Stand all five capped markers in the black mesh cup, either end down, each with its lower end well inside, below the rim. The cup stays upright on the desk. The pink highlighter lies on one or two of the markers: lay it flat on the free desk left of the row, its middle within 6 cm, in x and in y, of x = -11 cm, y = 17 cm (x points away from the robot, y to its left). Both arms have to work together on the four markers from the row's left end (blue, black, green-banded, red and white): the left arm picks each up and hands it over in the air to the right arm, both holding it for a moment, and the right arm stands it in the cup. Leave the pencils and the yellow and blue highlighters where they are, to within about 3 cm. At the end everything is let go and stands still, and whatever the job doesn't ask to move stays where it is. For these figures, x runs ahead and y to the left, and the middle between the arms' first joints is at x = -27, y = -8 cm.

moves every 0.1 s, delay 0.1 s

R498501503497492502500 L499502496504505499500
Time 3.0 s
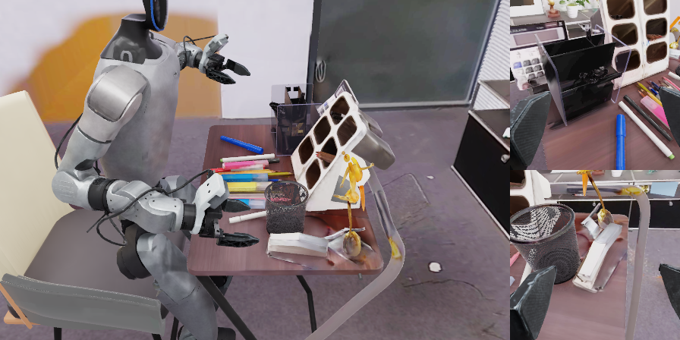C534 R502637409593530520519506402082e418621418 L494616532587523457458493410082e429625520

R496501506495485503500 L499504492508510497500
R495502507493480504493 L499505490511513496500
R494502506494480504493 L499506490512514496500e491492507
R494502506494480505493 L499506490512514496493e489490510
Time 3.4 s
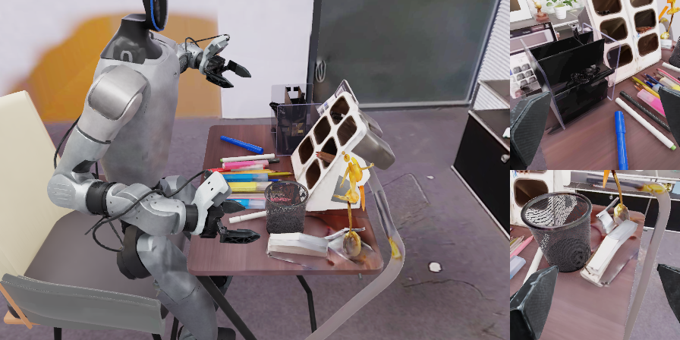C534 R501638412585537537540499408076e419619412 L493619529582526449446503416082e429625521

R494501506494480505500 L499503488511516494493
R494501506494480504495 L500501487510515493494
R493501506494480504500 L499503488511515494500
R493502506494480505495 L499505489512514495500e497490512
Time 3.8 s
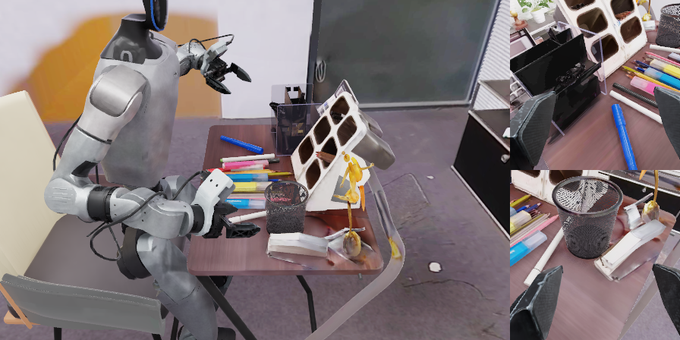C534 R499638415571545554562495422070e422616404 L493620525573529438432517428074e427622523

R494502505493480505500 L499505490512515495500e495488515
R494503505493480505495 L499503488511515495500
R493503505493480504500 L501501489510515494500
R493503504492480504495 L499503489511515494494
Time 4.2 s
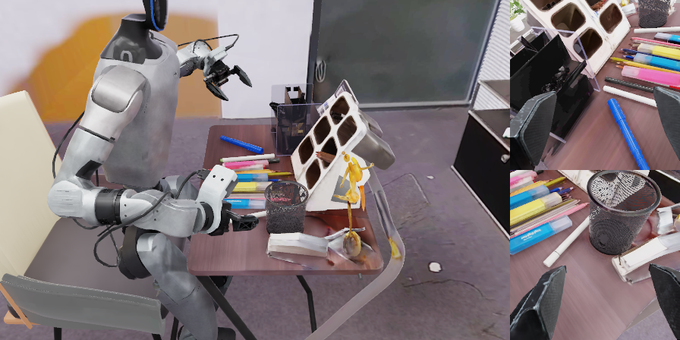C534 R496638418552553567581493442064e427613398 L492623521562535430422528445074e426619527

R494503504492480504500 L499505491512514495494e501490513
R495503504492480503495 L499505491512514495494e499486515
R495503504492480502500 L499504489511514495500
R496503503491480501495e518486485 L500502488509514494500
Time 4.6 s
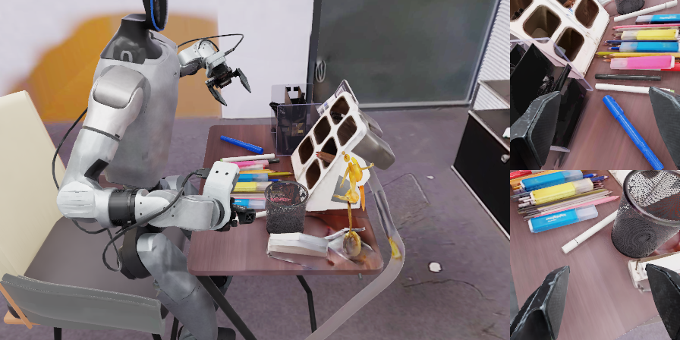C534 R494639421532561573594492466059e433610393 L491625517551544426415539464066e427616531

R496503503491480501500e518483485 L499503490510514494500
R496503504491480500500 L499505491512514495495e505487514
R498502507493481499500 L499505491512514495495e504484516
R498502504492481498494 L499504490511515495495
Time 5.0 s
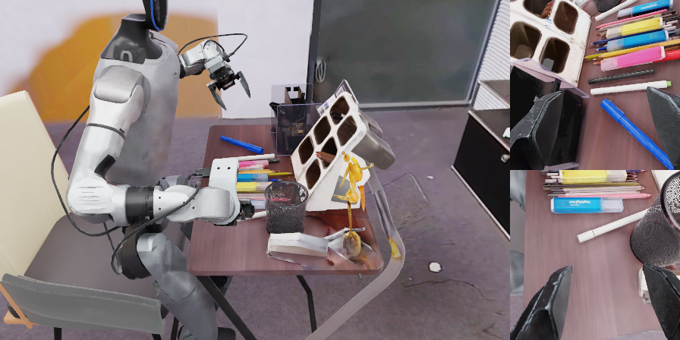C534 R492640424513569572599489493056e440606389 L491627514540552424412546486061e430615534

R499503502490481498494e520486492 L501503490510514494500
R499503502490480497494e520484492 L500504491511514494500
R500503503491480496500 L499505492512514495500e508485513
R501503506493481496500 L499504491512515495500e508480515
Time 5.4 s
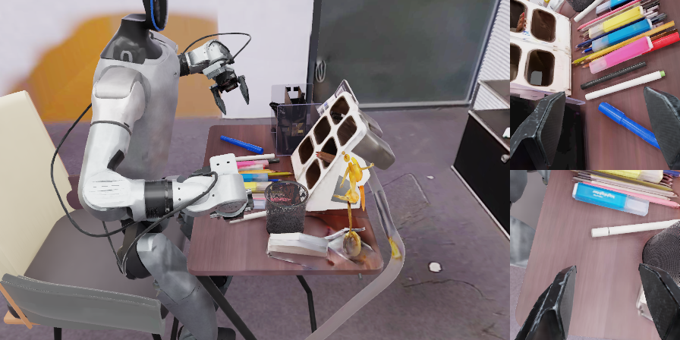C534 R491642426497576565597486521048e447603388 L490629510530560425414551507059e432611537

R501504503491481495500 L500504490511515494500
R502504503491481494494e518489498 L501504490509513494494
R503503502491481493495e518487497 L501503490510514494494e512486510
R503504502492482493495 L500503491511514494494e513481512
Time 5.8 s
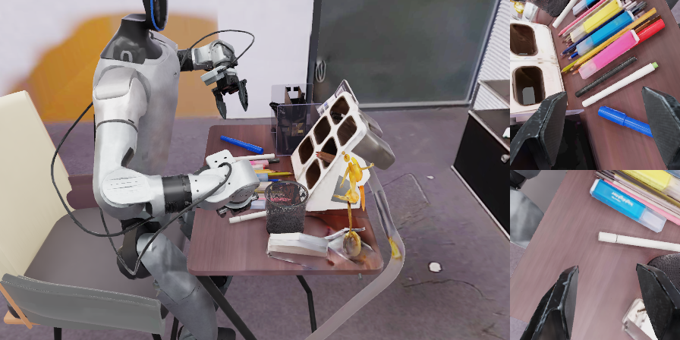C534 R491643427487583553587484547043e453602388 L490632507519568429420552528054e436607541

R503504504493482492500 L500504490511515494500
R505503503492482491495 L500504490510514494500
R506502503492481490500e516490501 L501503490511514494500
R506502504492481490500e517488501 L500503491511514495495e516484507
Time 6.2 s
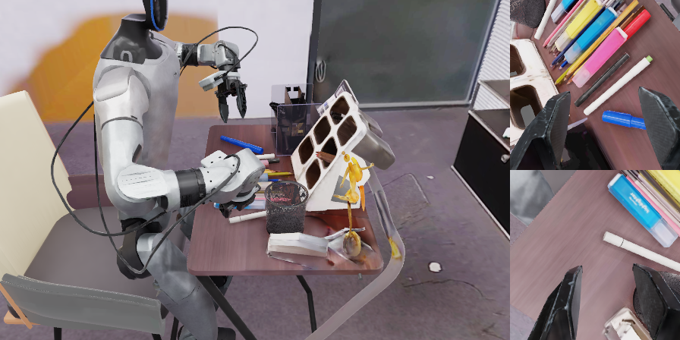C534 R491645430483589543571481568037e458601389 L489634504511577437429551549051e441602544

R505503503492481490500 L501503491511514495495e517482507
R505504505493482490495 L501504491511514495500
R507502505494482489495 L501504489510514494500
R508502504493481488495e514493503 L501505491510513495500
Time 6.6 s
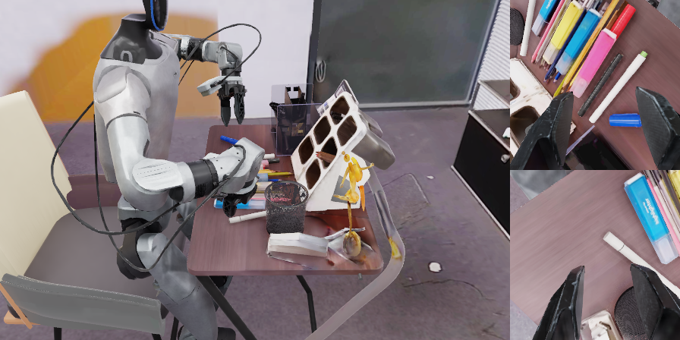C534 R491647432483594531550481584033e463598390 L488636500504584446443546568046e447598546

R509501504493481488500e514490503 L501505491510513495500
R508502504493481488500 L501505492511513495494
R507503505494482489500 L500505492512514496494e521490500
R508502505494482488495 L499505493512514496494e522491499
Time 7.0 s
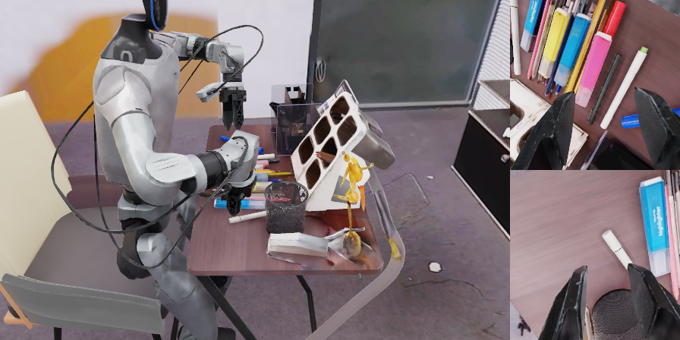C534 R491649434489597520525483595031e467597391 L489637497501590457458539582041e453597546

R510501505493482488495 L498506492511513496500
R511501505493481488495e513494506 L498507492511513497500
R511501505493481488500e513493506 L500506492511513496500
R508500502496489492500 L500504496508508498500e516496496
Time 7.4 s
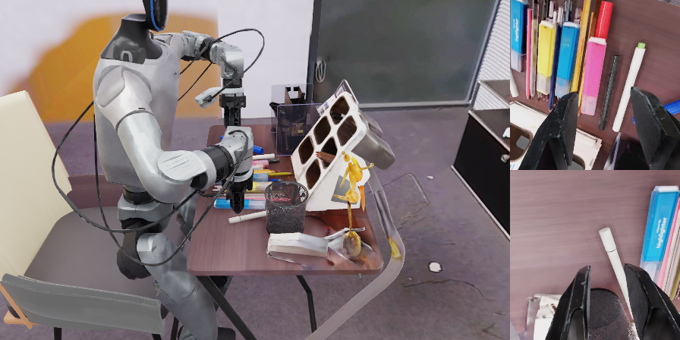C534 R493650436497599511499489599024e470598394 L488639493498595470476529593038e461596545

R507500502496490492500 L500504497507507498495e514494497
R509499503497490492500 L501503497507507497495
R510498504496489491500 L501503493506508497500
R509497502498494493500 L502501497504505497500
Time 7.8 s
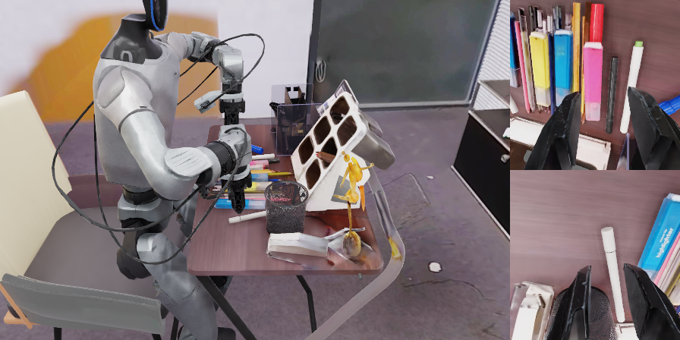C534 R493651437502600507485493599024e472598395 L487641492497597478485522597034e466596543

R509497502498494494494 L503500498504504497500e511492497
R509498502498493493494e507493502 L504500497505505496500e513490497
R510498503497492493500e508493503 L503501496506506497500
R509499503497492493500 L501503495505506498500
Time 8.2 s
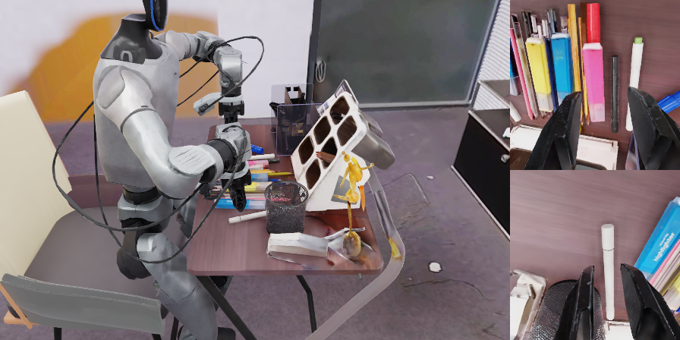C534 R493652438507600505474497596019e474597396 L487642491498599483493516598034e470596541

R508499502498495495500 L502501497503504498500
R508497501499498496500 L504498499502502497500e505495499
R508495501500501496500 L505497499500500497500e503493500
R508495501500501497500 L505497499
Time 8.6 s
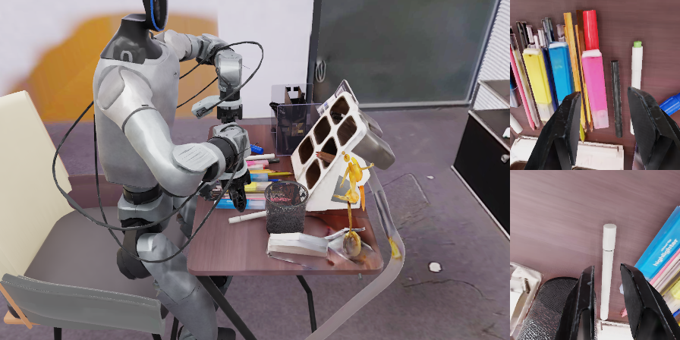C534 R493652438509600504469499595019e475597396 L486643490497599487496513599034e472597540

R509496501501501497500 L505497499
R509496500500502497500 L505497500
R507497500 L505497500
R505497501 L504498499
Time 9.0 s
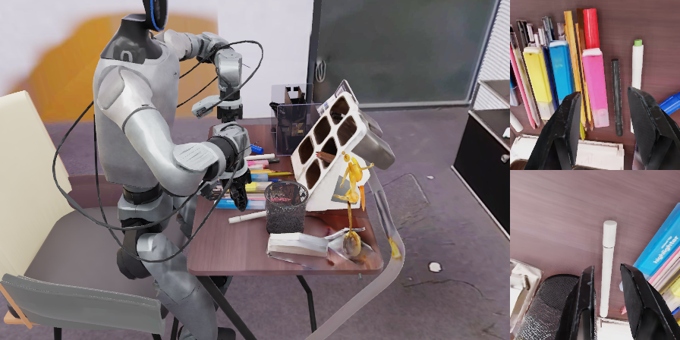C534 R494652438510599504470500595019e475597397 L487642490498599486496514599034e472596540

R503498501 L503498499
R502499501 L502499500
hold
hold
